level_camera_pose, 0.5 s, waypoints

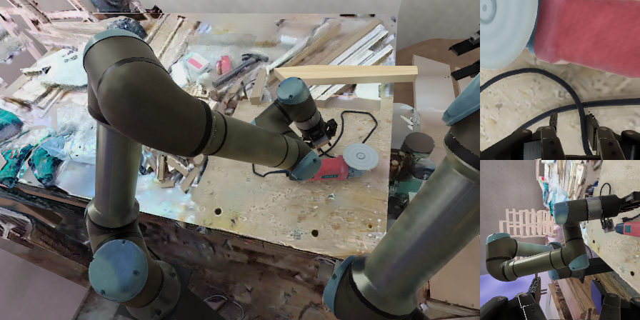R 367 387 480, -93 34 -9, 35 94 -1, 61. L 167 773 619, 35 93 14, -89 37 -25, 34. Camera 810, -12 79 60, 99 15 0
R592597370407534491535594499061 L542693405535593514411537475034

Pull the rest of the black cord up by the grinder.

R591603386417554490551582525067 L535676402536593512409538484034
